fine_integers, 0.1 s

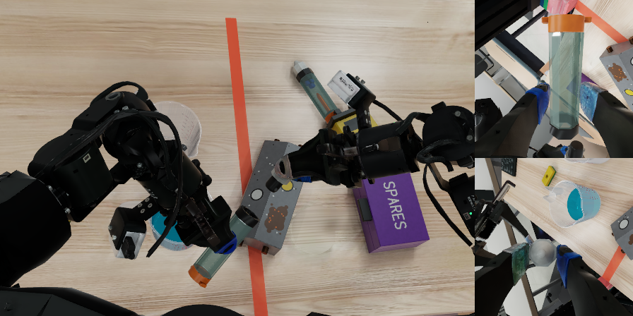R 249 4 222, 7 75 -65, 18 -65 -73, 23. L 176 77 183, -42 -58 -70, 75 21 -63, 27. Camera 1 202 865, 37 -20 -91, -8 -98 18
24872,382,22216,-22834,-1768,-1769,2269,17606,7732,18280,-15298,-24108,12056,2692

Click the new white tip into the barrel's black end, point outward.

23965,1232,22387,-22587,-1649,-1326,0,17606,7732,18280,-15290,-24110,12037,0
